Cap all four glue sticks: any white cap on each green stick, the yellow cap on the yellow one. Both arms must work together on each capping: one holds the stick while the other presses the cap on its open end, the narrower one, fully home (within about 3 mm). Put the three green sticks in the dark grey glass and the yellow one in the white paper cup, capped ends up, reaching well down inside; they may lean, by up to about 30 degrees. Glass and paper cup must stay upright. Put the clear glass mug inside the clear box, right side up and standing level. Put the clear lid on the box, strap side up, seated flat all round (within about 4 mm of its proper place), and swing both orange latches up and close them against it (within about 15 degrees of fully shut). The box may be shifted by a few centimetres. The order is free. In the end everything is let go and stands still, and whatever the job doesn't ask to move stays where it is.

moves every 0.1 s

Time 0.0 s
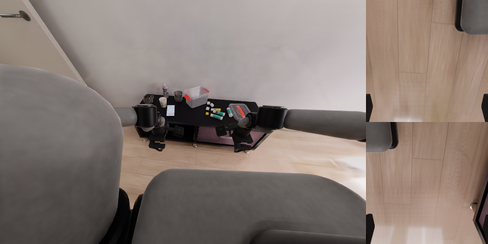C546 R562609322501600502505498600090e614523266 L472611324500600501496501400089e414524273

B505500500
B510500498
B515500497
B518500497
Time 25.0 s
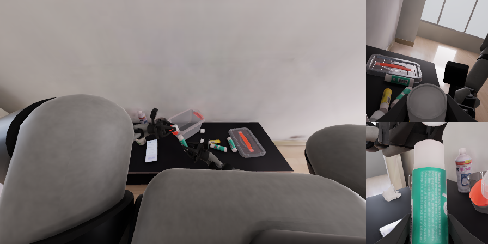C546 R502625327410480540537517592029e597589261 L493601337600490499496470405028e417551273

R496504498 L501506493498500497490
R498504498 L502507493
R497504498 L503506494
R497504498 L503504496499500498490
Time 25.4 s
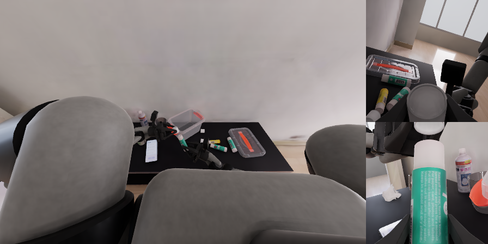C546 R501626327410480540537517591029e597589261 L494603335599488500496469405028e417553273

R497504497 L502505496
R498502499 L502506495
R498501499 L502505496499500499490
L501504497
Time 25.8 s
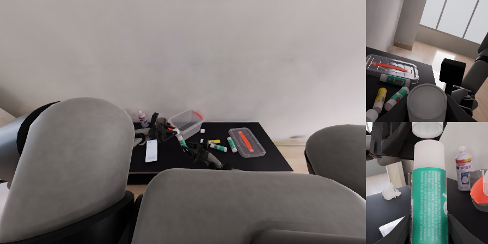C546 R501626327410481540537517591029e597589261 L494605334599487500496468405027e417554273

L501502498
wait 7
L501501499
L503502500
L504505499
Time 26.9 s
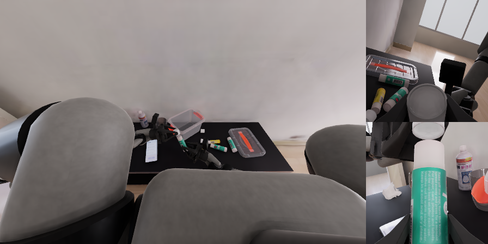C546 R501626327410481540537517591029e597589261 L495606334599486500495468405027e418555273

L504508497
L502508497
L502508499
L502507499
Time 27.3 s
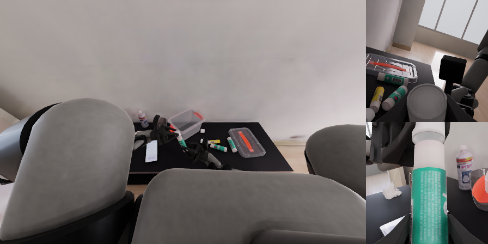C546 R501626327410481540537517591029e597589261 L496608333599486500495468405027e418556273

L502507498
L503506497
L504506498
L503506498
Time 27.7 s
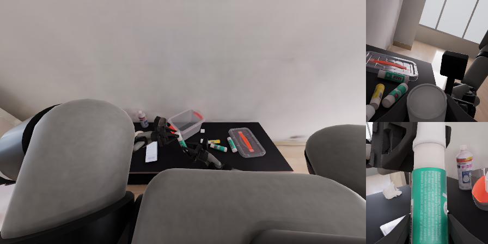C546 R501626326410481540537517591029e597589261 L497610333599486500496468405027e419557273

L503504498
L502502499
hold
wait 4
L502503499
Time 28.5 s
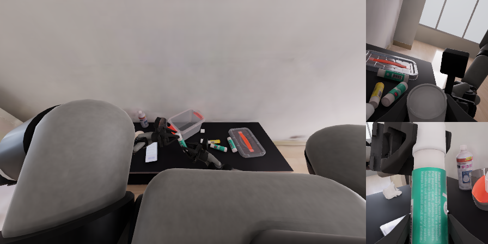C546 R501626326410481540537517591029e597589261 L497611332599487500496468405027e419558273

L503506498
L504507497
L504507497
L503505498
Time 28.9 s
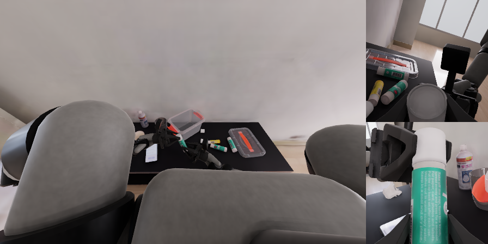C546 R501627326410481540537517591029e597589261 L498613331599486500496468405027e420560273

L502502499500500499514
L501501499500500500513
L501501499499500500512
hold
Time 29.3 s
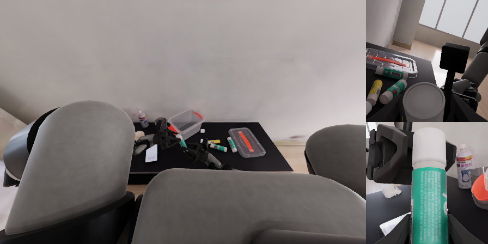C546 R501627327410481540537517591029e597589261 L499614331599486500496468405039e420560273

L498500501
L498500501
hold
L498500501500502507500
L498501501500505515500
L498497502502507518500
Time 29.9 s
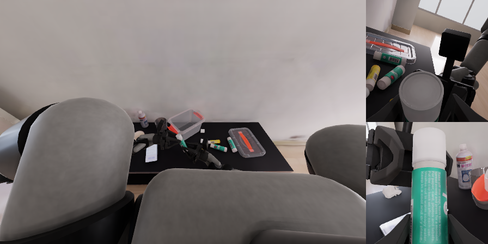C546 R501627327410481540537517591029e597589261 L499616330600499496496466406039e419556274

L498494504503506518500
L498496503502506518500
L499498500501507518500
L498497502501506518500
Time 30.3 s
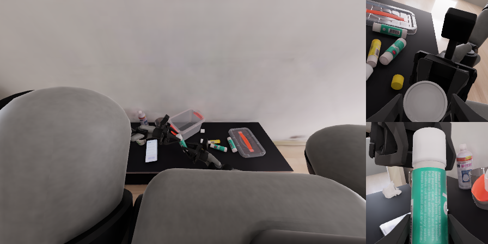C546 R501627327410481540537517591029e597589261 L498615330596524487496467406039e418546276

L498496502502506518500
L498497502502506518500
L498497502502506518500
L499497502502507518500
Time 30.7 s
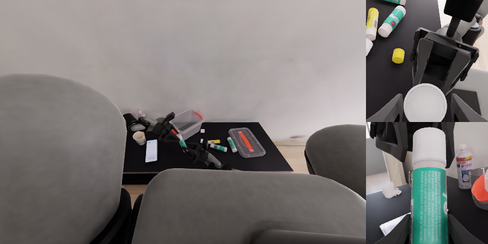C546 R501627327410481540537517591029e597589261 L497615330585548481497467406039e419537277

L500496502501507517500
L502495502501507517500
L502496502502507517500
L502496502502507517500
